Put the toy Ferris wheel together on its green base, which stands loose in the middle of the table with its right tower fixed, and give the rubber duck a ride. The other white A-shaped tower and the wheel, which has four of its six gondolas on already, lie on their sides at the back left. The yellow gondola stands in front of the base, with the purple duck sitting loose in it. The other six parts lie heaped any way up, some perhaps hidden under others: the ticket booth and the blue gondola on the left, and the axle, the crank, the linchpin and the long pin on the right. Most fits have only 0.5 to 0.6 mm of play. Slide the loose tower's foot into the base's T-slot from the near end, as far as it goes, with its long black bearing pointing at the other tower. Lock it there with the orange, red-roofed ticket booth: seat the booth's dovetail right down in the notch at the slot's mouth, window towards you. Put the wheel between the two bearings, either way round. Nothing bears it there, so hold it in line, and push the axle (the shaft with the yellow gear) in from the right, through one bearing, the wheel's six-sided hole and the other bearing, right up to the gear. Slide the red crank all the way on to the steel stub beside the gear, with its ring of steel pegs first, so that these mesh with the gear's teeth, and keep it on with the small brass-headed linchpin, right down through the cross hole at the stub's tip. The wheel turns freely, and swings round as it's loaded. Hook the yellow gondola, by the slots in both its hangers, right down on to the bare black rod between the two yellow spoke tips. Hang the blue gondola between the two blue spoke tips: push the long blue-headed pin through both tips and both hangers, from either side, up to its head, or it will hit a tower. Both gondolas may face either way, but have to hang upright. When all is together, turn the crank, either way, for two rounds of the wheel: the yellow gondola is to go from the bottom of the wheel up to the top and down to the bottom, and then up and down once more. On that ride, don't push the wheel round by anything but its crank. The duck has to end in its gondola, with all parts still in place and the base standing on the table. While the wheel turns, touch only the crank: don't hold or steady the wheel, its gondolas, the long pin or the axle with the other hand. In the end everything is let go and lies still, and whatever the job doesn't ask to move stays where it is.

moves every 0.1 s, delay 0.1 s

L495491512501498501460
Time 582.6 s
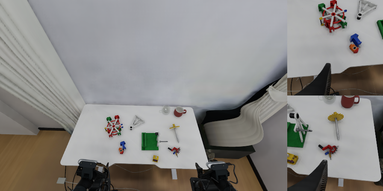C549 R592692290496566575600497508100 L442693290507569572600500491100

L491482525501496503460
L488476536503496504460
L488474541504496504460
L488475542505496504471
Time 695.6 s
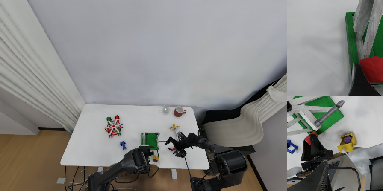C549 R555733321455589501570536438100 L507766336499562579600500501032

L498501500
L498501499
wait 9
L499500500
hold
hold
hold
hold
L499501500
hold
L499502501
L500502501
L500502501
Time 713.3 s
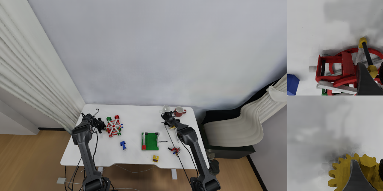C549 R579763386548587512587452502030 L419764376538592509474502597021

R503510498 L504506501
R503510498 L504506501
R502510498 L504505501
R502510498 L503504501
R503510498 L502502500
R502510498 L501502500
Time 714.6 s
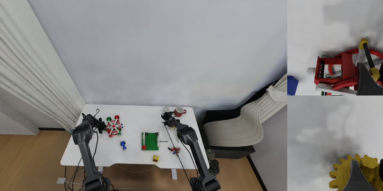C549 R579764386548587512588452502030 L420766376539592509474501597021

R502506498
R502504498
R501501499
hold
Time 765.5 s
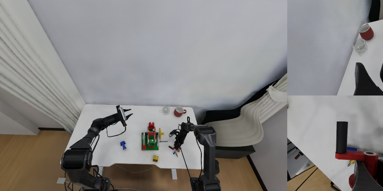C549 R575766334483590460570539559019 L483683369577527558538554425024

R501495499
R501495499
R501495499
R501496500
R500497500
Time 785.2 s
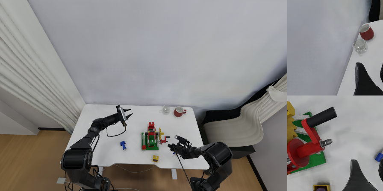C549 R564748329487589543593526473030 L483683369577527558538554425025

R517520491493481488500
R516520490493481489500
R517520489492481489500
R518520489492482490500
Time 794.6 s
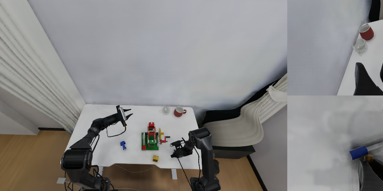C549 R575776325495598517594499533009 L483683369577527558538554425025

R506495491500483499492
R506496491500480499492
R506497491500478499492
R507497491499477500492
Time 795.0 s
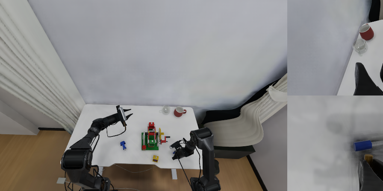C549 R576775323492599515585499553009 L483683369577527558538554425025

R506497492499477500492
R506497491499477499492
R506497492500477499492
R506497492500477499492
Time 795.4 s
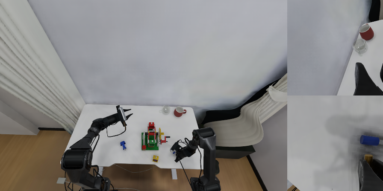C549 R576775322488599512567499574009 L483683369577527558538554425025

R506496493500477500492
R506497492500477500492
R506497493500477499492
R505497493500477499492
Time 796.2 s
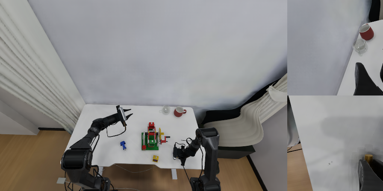C549 R578775318484599504517499599009 L483683369577527558538554425025

R505498495500485500492
R504500495499490499492
R503503496499496500492
R502505496
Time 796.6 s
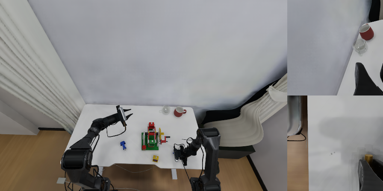C549 R578775318484599501497498600009 L483683369577527558538554425025

R502504495
R502502495499503500492
R502501496499504500492
R502500495499504500492
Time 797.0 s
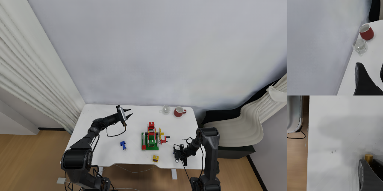C549 R579776318484599501494498600009 L483683369577527558538554425025

R501500495499504500492
R501500495499504501492
R501500495499504501492
R500500495499504501492
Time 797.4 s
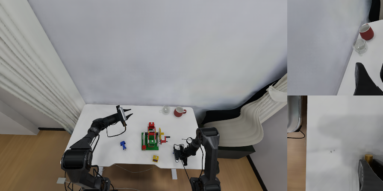C549 R579776318485599501494498600009 L483683369577527558538554425025

R500500496499504501492
R500499496499504501492
R500499496499504501492
R500499495499504501492
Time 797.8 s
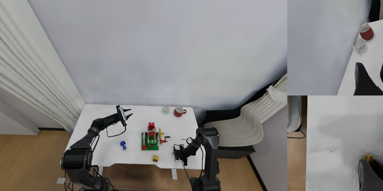C549 R579776318485599501494498600009 L483683369577527558538554425025

R500499496499504501492
R500500497499502500514
R500500498499501500513
R500500496499501500509
R500500495
R501500494
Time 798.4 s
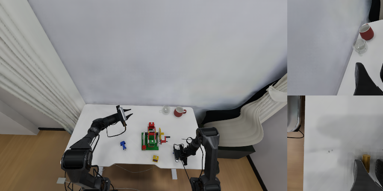C549 R579776319484599502494497600021 L483683369577527558538554425025

R501500494
R501500494
R501500494
R501500494
R501500494
R501500496
R501500496
R501500496
R501500496
R501500496
R500500496
R500500496
R500500496
R501500496
R501500496
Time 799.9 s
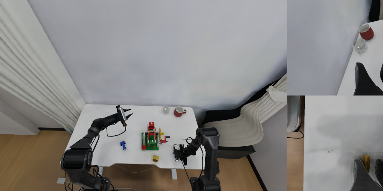C549 R579776319484599502494497600021 L483683369577527558538554425025

R502495496
R503489495
R504483496
R505480498
R506480507503500495500
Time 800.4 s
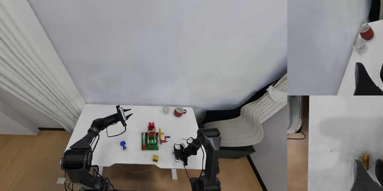C549 R579773318484599501495498600021 L483683369577527558538554425025

R506481516506499491500
R506483526510499486500
R504484533513500484500
R502483535514500483500
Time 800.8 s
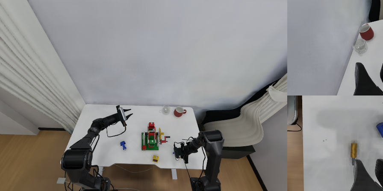C549 R581768322495600506494494600021 L483683369577527558538554425025

R500482533514501483500
R498485520509501484500
R497488509504502486500
R492493493497503486500
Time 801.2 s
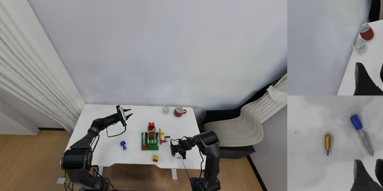C549 R581765330514598516491485598021 L483683369577527558538554425025

R488496483492503486500
R491498485493502490500
R492502483494502490500
R492503485496502489500
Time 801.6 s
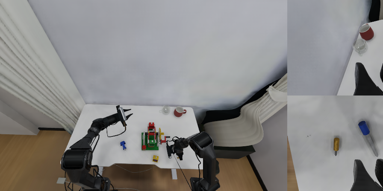C549 R577763326527596510492492599021 L483683369577527558538554425025

R491503486496502488500
R492502488497503490500
R494501489498502491500
R496500491499502493500
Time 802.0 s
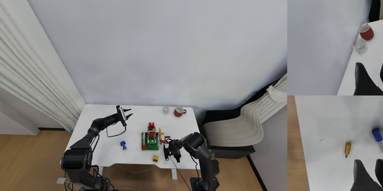C549 R574765321539592505492498600021 L483683369577527558538554425025

R497500492500501493500
R497500493500502494500
R496500493500502494500
R496500493500502494500
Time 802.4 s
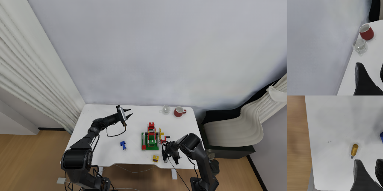C549 R573765319545589504491500600021 L483683369577527558538554425025

R498499495500501495500
R500499498501501497500
hold
hold
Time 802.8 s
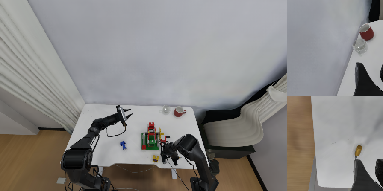C549 R572766317549587504492500600021 L483683369577527558538554425025

hold
hold
R506507502
R510514503
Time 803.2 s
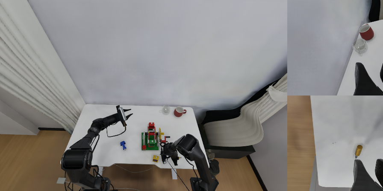C549 R572766317549587504493500600021 L483683369577527558538554425025

R509515504
R507515504
R506514502
R506514502
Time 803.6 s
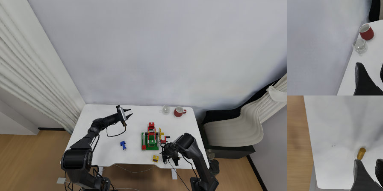C549 R575770318551586504493499600021 L483683369577527558538554425025

R504510502500500501500
R503508501
R503508500
R503508501
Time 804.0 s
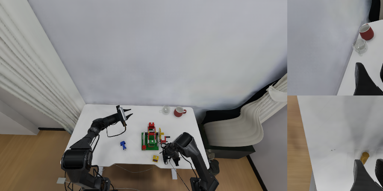C549 R577773318551586504493500600021 L483683369577527558538554425025

R503509501
R503509502
R502507501
R500505501
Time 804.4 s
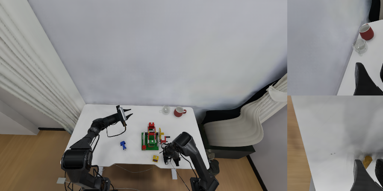C549 R578775318551586504493499600021 L483683369577527558538554425025

R499503500
R499502500
R499502500
R499502500
R499502500
R499502500
R499502500
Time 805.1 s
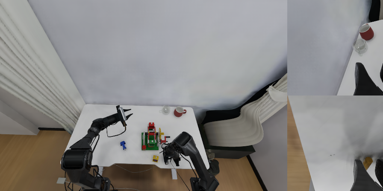C549 R578775318551586504493499600021 L483683369577527558538554425025

hold
hold
R500501500499500501479
R500501499499500501479
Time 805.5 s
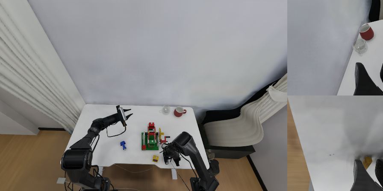C549 R578775318551586504493499600015 L483683369577527558538554425025

R499501499499500501492
R499501498499500501492
R499501498499500501492
R499502498
R499503497499501502492
R499503497
R499503497
R498503497
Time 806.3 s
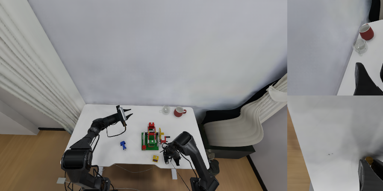C549 R579775319551586504494499600008 L483683369577527558538554425025

R498503497
R498503497
R498503497
R498503497
R498503497
R498503497
R498503497
R498503497
R498503497
R498503497
R498493496
R499483496
R499474497
R500467498
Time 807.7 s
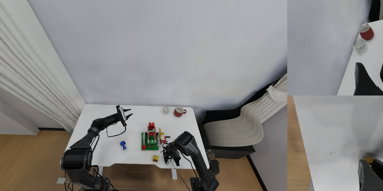C549 R578774318548588504493500600009 L483683369577527558538554425025

R502475498
R505484497499501496492
R505491497499500496492
R504493498500500497492
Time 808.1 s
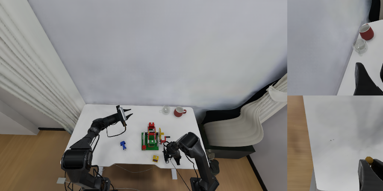C549 R577768318547588503493500600009 L483683369577527558538554425025

R503493499
R503493499
R502494499
R502494499
R502494499
R502494499
R502494499
R503495499
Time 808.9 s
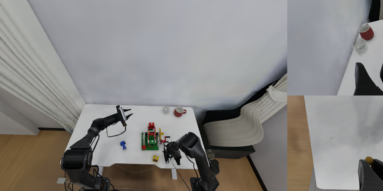C549 R577767318548588504493500600009 L483683369577527558538554425025

R502497499
R501498498
hold
hold
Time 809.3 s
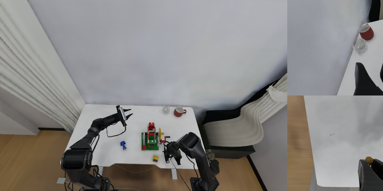C549 R578767318549587503494500600009 L483683369577527558538554425025

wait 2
R503500505501501504492
R506500510502502510492
R508500514503504516492
R508500517505503521492
R507498515506502523492
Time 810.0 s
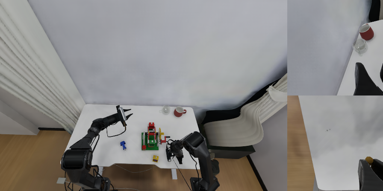C549 R581766320540591503499497600009 L483683369577527558538554425025

R505496513506501524492
R501494508505502524492
R498493504505502525492
R491492501506502525492
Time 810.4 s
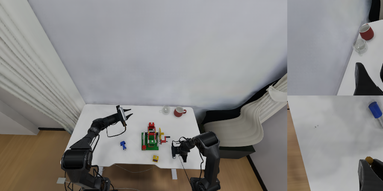C549 R585764322518598508505491599009 L483683369577527558538554425025

R486491499506501525492
R478491497506501526492
R472492495505502526492
R462494492502501525492
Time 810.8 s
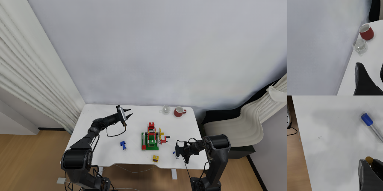C549 R582761321493599513513488598009 L483683369577527558538554425025

R456495490499501525492
R465496492499500519492
R466493498499502519492
R465490505499504521492
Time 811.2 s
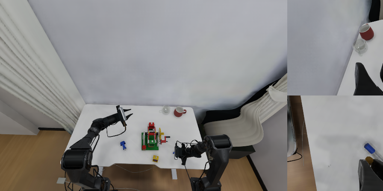C549 R571759318471595515517490598009 L483683369577527558538554425025

R463484513500505525492
R463480519501505526492
R467473529503505526492
R470469534504505526492
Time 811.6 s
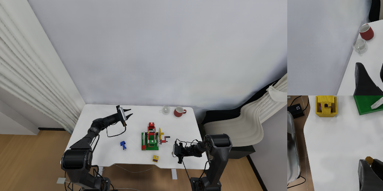C549 R562755322452586518525494597009 L483683369577527558538554425025

R474464535505504526492
R477461534505503527492
R481458532504502526492
R485456529504501526492
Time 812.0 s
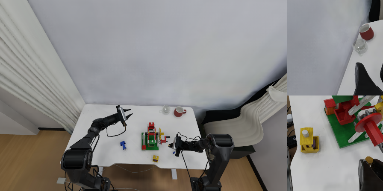C549 R555744334433570526532495595009 L483683369577527558538554425025

R489471520503499520492
R492487512502499515492
R494498508501498511492
R496500506501498508492
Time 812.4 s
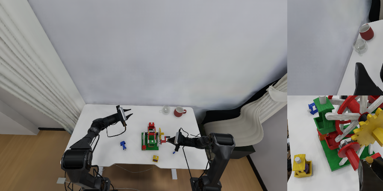C549 R553737340422556529534499594009 L483683369577527558538554425025

R497497506502499506492
R498495504502499505492
R498495503502499504492
R498495503502499504492
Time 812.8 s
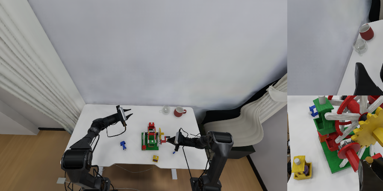C549 R552738340420553529534500594009 L483683369577527558538554425025

R498496503501499504492
R498496503501499504492
R498496503501499504492
R497495503501500504492
R497495503501500504492
R497495503501499504492
R497495503501499504492
R497495503501499504492
R497495503501500504492
R498498503501500504492
R499501502501499504492
R499500502501499504492
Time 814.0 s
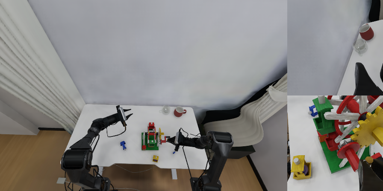C549 R552738340420553529534499594009 L483683369577527558538554425025

R499498503501500504492
R498496504502500504492
R498495504502500504492
R498495504501500504492
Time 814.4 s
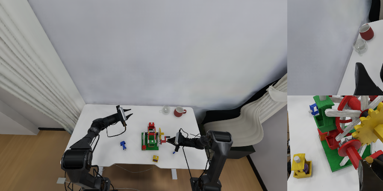C549 R553739340420553528533499594009 L483683369577527558538554425025

R498495503501500504492
R498495503501500504492
R498495503501500504492
R498495504501500504492
R498495503501500504492
R498496503501500503492
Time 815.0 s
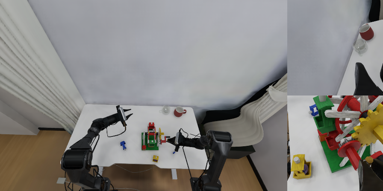C549 R553739340420552529533499594009 L483683369577527558538554425025

R499497503
R499497503
R499497503
R499497503
R499497503
R499497503
R499498502
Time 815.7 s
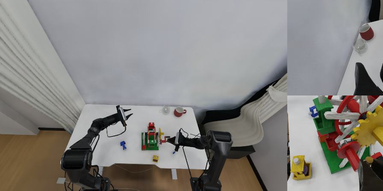C549 R552739341419552529533499594009 L483683369577527558538554425025

hold
hold
hold
hold
